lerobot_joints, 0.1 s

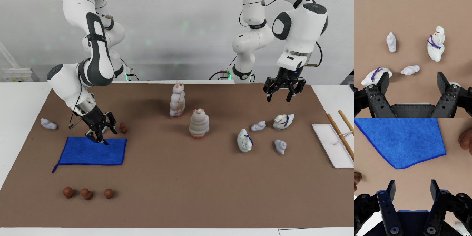R joints 46 3 -42 -129 37 142 95, 580 -313 111, 23 36 -90, -89 46 -5, 61. L joints 17 -27 -23 -132 -13 122 6, 492 395 261, 25 0 -97, -1 -100 0, 79. Camera 1036 -40 875, -59 2 -80, 1 100 2
{"right_j1.pos": 45.5, "right_j2.pos": 2.5, "right_j3.pos": -41.7, "right_j4.pos": -129.0, "right_j5.pos": 36.9, "right_j6.pos": 142.2, "right_j7.pos": 94.5, "right_grip.pos": 69, "left_j1.pos": 17.1, "left_j2.pos": -27.0, "left_j3.pos": -23.2, "left_j4.pos": -132.1, "left_j5.pos": -12.6, "left_j6.pos": 122.2, "left_j7.pos": 6.4, "left_grip.pos": 90}

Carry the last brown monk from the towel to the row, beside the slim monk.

{"right_j1.pos": 44.4, "right_j2.pos": -5.4, "right_j3.pos": -43.1, "right_j4.pos": -135.5, "right_j5.pos": 33.1, "right_j6.pos": 135.4, "right_j7.pos": 82.4, "right_grip.pos": 70, "left_j1.pos": 17.1, "left_j2.pos": -27.0, "left_j3.pos": -23.2, "left_j4.pos": -132.1, "left_j5.pos": -12.6, "left_j6.pos": 122.2, "left_j7.pos": 6.4, "left_grip.pos": 89}
